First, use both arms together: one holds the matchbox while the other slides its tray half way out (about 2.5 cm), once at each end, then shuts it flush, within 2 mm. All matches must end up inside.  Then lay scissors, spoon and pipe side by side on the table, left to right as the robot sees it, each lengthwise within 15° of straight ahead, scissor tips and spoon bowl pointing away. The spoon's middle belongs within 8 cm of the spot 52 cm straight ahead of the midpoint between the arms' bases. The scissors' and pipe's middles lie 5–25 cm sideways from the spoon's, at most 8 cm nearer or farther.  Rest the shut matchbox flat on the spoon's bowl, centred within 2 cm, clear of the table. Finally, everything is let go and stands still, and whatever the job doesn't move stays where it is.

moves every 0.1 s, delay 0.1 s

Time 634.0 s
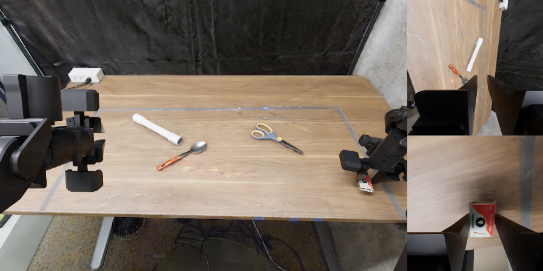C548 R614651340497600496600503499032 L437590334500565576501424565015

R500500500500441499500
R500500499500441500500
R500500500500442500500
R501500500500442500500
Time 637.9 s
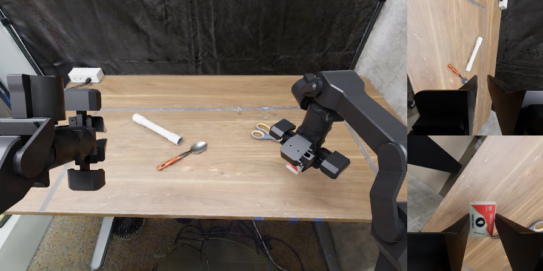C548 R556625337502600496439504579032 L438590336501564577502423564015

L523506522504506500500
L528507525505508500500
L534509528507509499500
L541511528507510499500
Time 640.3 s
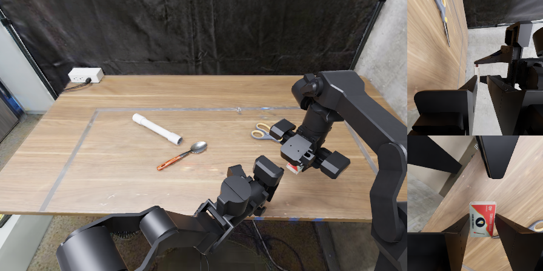C548 R557625337502600497439504579032 L544621332577506563505400503015

L502502497
hold
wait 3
L503500502
L507498505
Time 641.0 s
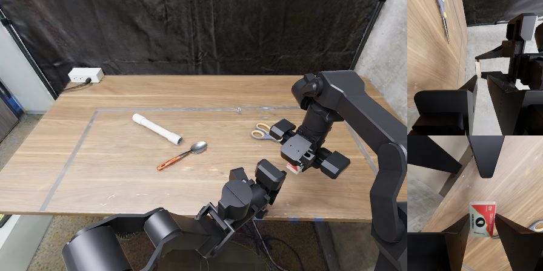C548 R557625337502600497439504579032 L545622331578505562504400503015

L508499507
L508499507
L508499507
L508498507
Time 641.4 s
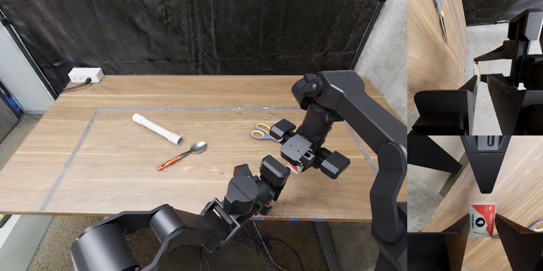C548 R557625337502600497439504579032 L549621333578505562504400503015

L505498504
L502499501
L500501500
hold
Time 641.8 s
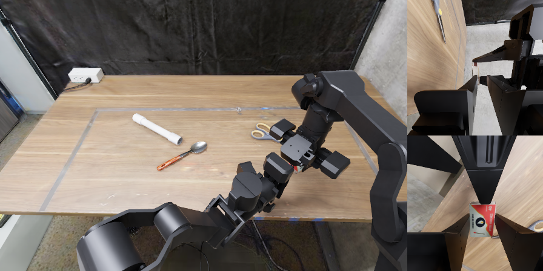C548 R557625337502600497439504579032 L550621334578505562504400503015

L502501503
L506501504
L506500505
L505501505
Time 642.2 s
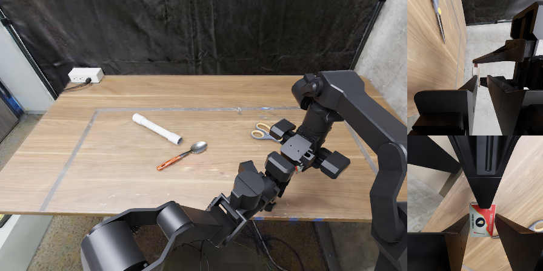C548 R557625337502600497439504579032 L552621335578505562504400503015

L505500505
L503501504
L501501502
hold
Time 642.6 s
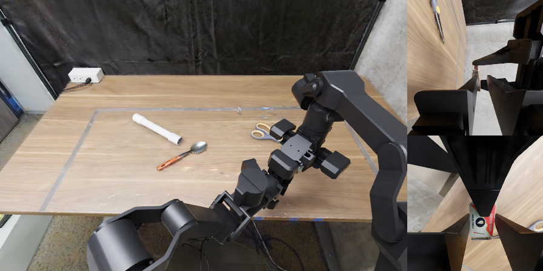C548 R557625337502600497439504579032 L553621337578505562504400503015

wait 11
L496500497
L493500495
L492499494
L493500494
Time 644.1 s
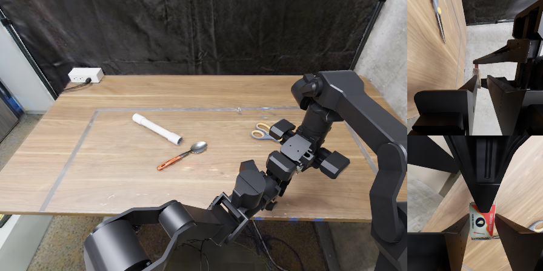C548 R556626337502600496438504579032 L551621335578505562504400503015

L494500494
L495500495
L495500496
L495500496
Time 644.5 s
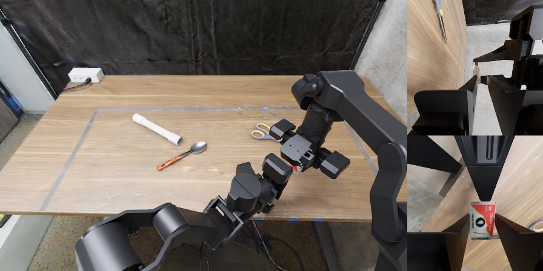C548 R556626337502600496439504579032 L549621333578505562504400503015

L496500497
L496499497
L497499497
L497500496
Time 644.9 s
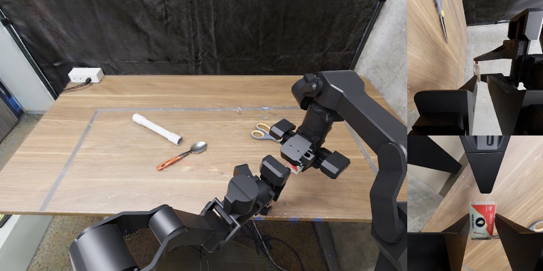C548 R556625337502600497439504579032 L547621332578505562504400503015

L497500496
L497500497
R500500500500523500500 L498500498
R500500500500545500500
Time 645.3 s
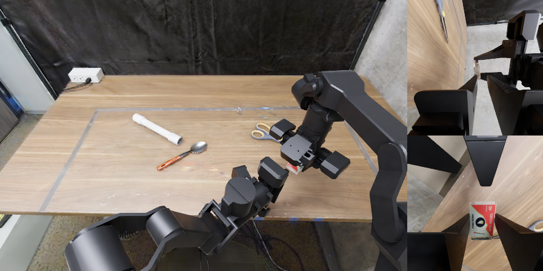C548 R557625337502600496441504581032 L546621331578505562504400503015

R499500500500557500500 L500500501
R499500500500557500500
R500500500500556500500 L500500500
R501500500500556500500 L499502500
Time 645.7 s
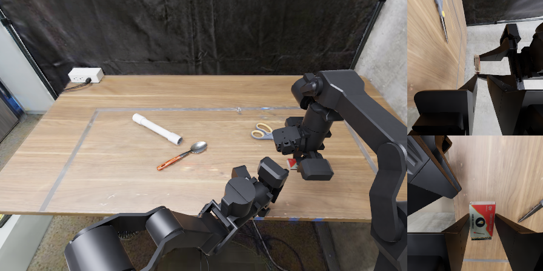C548 R556625337501600495522504597032 L546621331578505562504400503015

R500500500500556500500 L499502500
R500500500500556500500 L500502499
R500500500500556500500 L500502499
R500500500500556500500 L500503500
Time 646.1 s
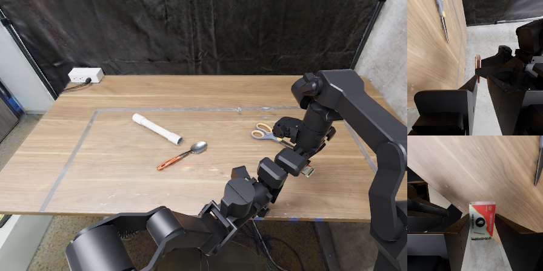C548 R556625337500600495579503562032 L546621331578505562504400503015

R500500500500556500500 L500503500
R501501500500557500500
R500500500500556500500 L500501500
R500500499500556500500 L500501500
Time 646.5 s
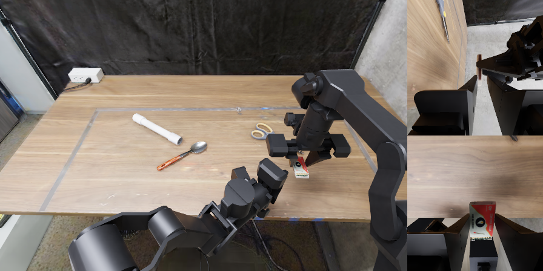C548 R556625337499600496598500478032 L546622331578505562504400503015

R500501500500557501500 L500503499
R500501500500557500500 L500502499
R500500500500534500500 L500502499
R500499500500511500500
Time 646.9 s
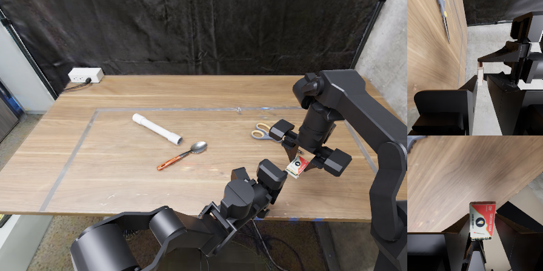C548 R556625337499600497559499419032 L546623331578505562504400503015

hold
hold
hold
hold
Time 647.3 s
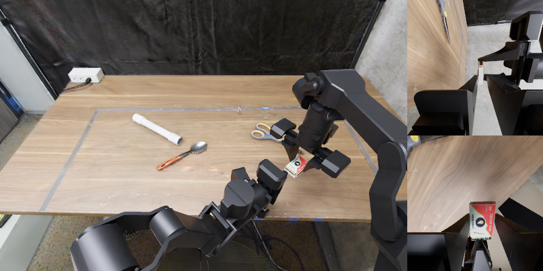C548 R556625337499600497562498421032 L546623331578505562504400503015

L503501501
L506501501
L507501502
L505500504
L505499504
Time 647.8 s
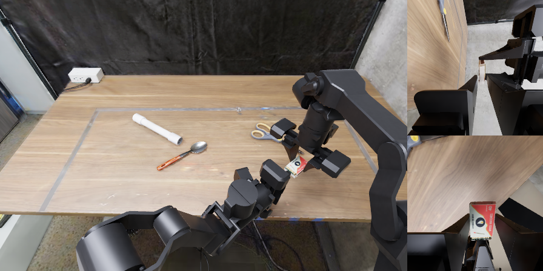C548 R556625337499600497562498421032 L548623332578505562504400503015

L504500504
L503500503
L501500502
hold
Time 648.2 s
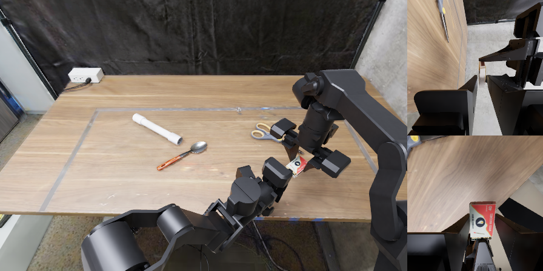C548 R556625337499600497562498421032 L550623333578505562504400503015

L500500501500499500495
L500500500500500500495
L500501500500500500494
hold
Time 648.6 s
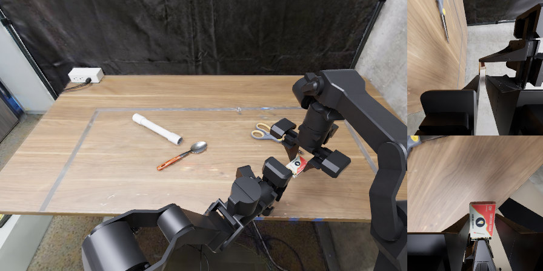C548 R556625337499600497562498421032 L550623333578505562504400503008

hold
hold
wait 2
L498500499
L497500497
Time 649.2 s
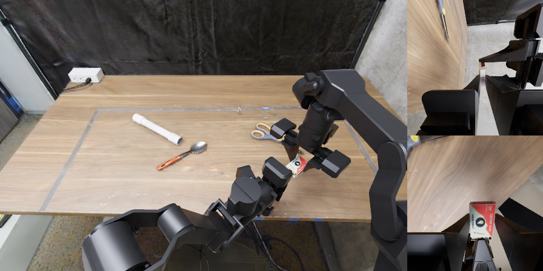C548 R556625337499600497562498421032 L549623333578505562504400503007

L496500497
L497500498
L497501498
L497500498
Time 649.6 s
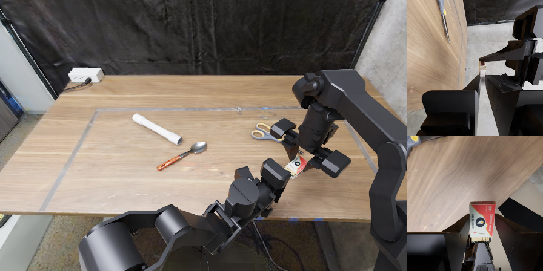C548 R556625337499600497562498421032 L548623332578505562504400503007

L496500498
L497500498
L497500498
L497500497
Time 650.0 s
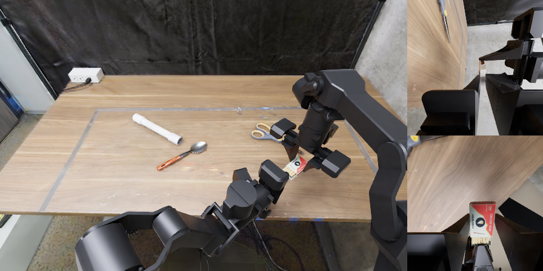C548 R556625337499600497562498421032 L547623331578505562504400503007

L496500497
L497500498
hold
hold
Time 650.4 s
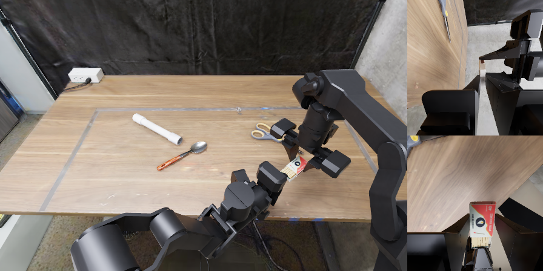C548 R556625337499600497562498421032 L546623330578505562504400503007

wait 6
L503499503
L506500504
L505500503
L505500503
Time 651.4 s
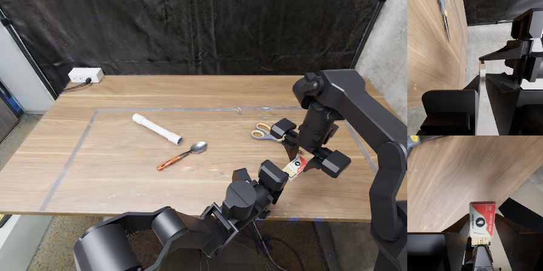C548 R556625337499600497562498421032 L547623331578505562504400503007

L506499505
L505500504
L503499502500500500512
L501500501500500500512
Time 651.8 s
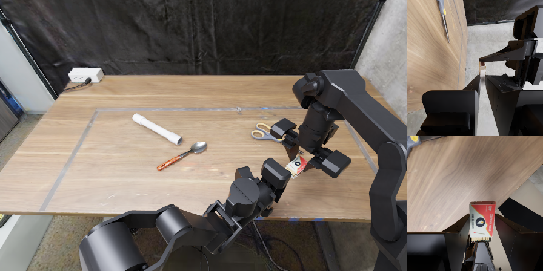C548 R556625337499600497562498421032 L549623332578505562504400503011

L500500501500500500507
hold
hold
hold
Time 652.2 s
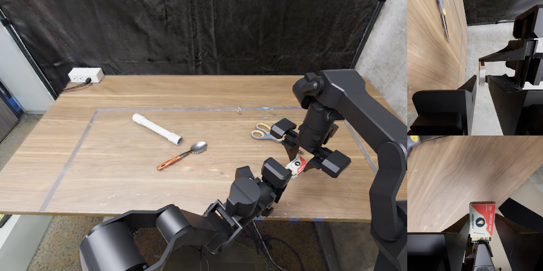C548 R556625337499600497562498421032 L549623333578505562504400503017

hold
L498500499
L497501497
L496501497
L496499497
L496500496
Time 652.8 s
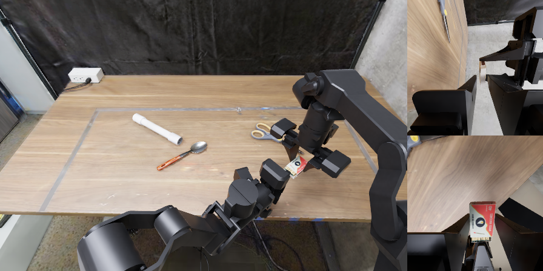C548 R556625337499600497562498421032 L548624332578505562504400503017

L496500497
L497499498
hold
hold
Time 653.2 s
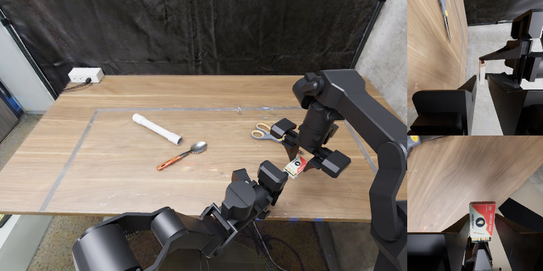C548 R556625337499600497562498421032 L546623331578505562504400503017

L499495499
L499489498
L499492499
L500498499
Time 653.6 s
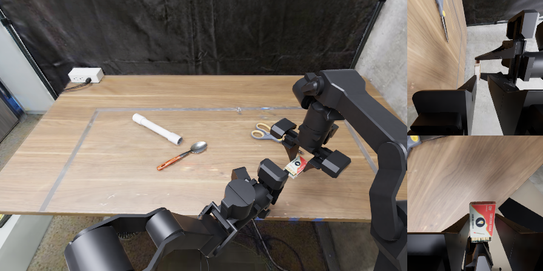C548 R556625337499600497562498421032 L546621330578505562504400503017

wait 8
L500500501
L500499501
L504500504
L508500506
L510499507
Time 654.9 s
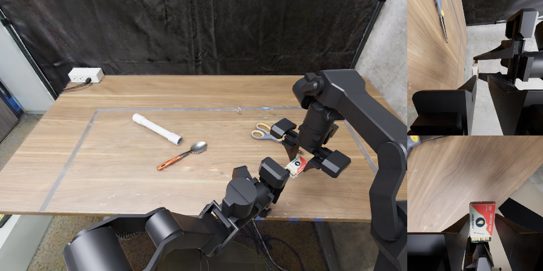C548 R556625337499600497562498421032 L548620331578505562504400503017

L509500508
L508500506
L507500505
L506500504
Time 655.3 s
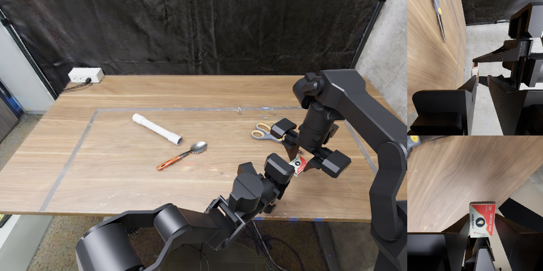C548 R556625337499600497561499421032 L551620334578505562504400503017

L506501505
L503500503
hold
L497501497
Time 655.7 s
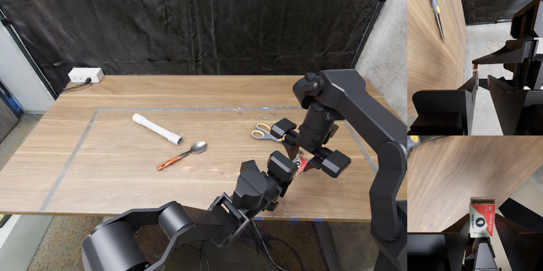C548 R556625337499600497561499421032 L552620335578505562504400503017

L493500495
L492500493
L493499494
L495500496
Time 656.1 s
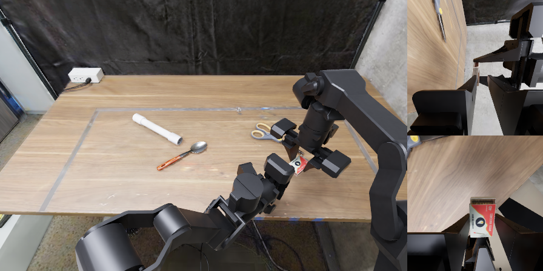C548 R556625337499600497562498421032 L549621333578505562504400503017

L495500496
L495499496
L495500496
L495499497
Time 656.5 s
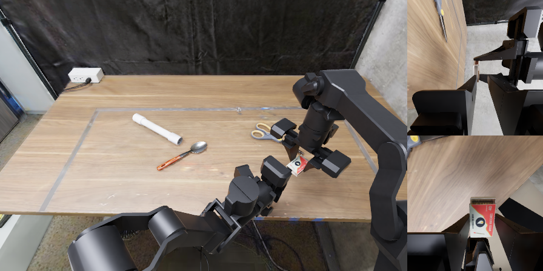C548 R556625337499600497562498421032 L548621331578505562504400503017

L496500497
L496500497
L496499497
L497500497
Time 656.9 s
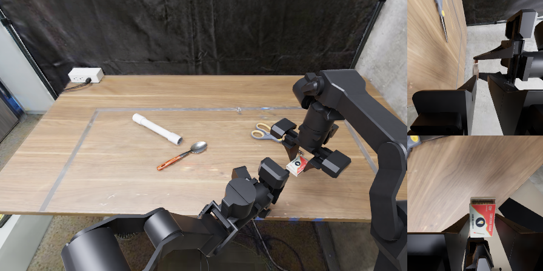C548 R556625337499600497561498421032 L546621330578505562504400503017

L497500498
R500501500500477500500 L498500499
R500501500500455500500
R500501500499443500500 L500500500
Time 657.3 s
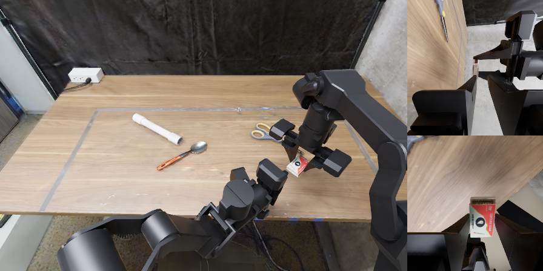C548 R556625337499600496582499442032 L545620330578505562504400503017

R500500500500443500500 L500501500
R500499500500444500500 L500503500
R500500500500444500500
R500499500500444500500 L500503500
